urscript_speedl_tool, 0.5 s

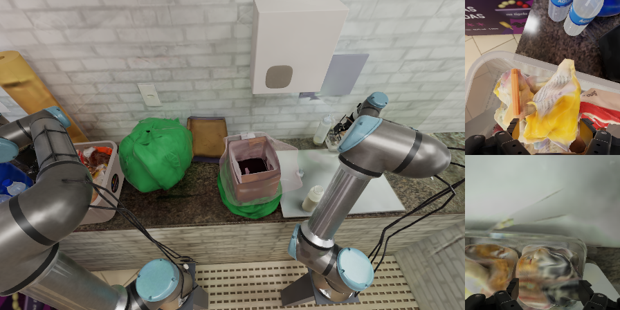R 601 844 819, -2 95 30, -100 1 -7, 79. L -748 713 473, 1 100 -1, -38 1 93, 78. Camera 967, -1 78 62, 100 1 0

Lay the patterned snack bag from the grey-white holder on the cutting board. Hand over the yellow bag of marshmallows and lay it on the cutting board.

speedl(in_tool([0.000, 0.000, 0.031, 0.00, 0.00, 0.00]), a=5) # right
rq_move(15) # right
speedl(in_tool([0.000, 0.000, 0.037, 0.00, 0.00, 0.00]), a=5) # left
rq_move(31) # left
